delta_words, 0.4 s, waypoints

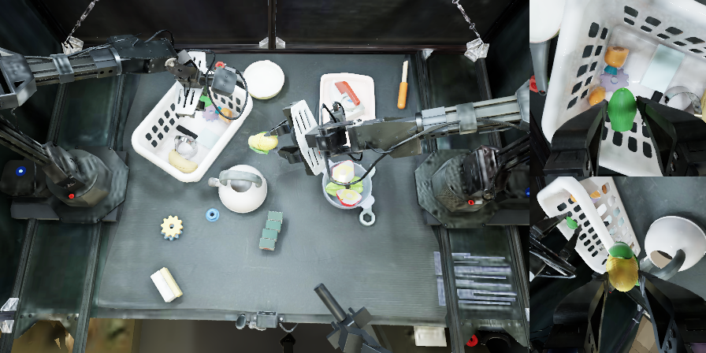R 8 742 331, -67 69 27, 36 62 -70, 30. L -162 818 477, 20 98 9, -16 12 -98, 31. Camera 925, -1 95 32, 100 1 0

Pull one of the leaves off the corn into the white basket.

R right 0 close 30 L down 38 away 1 tipaway 1 cw 1 tipleft 1 close 31
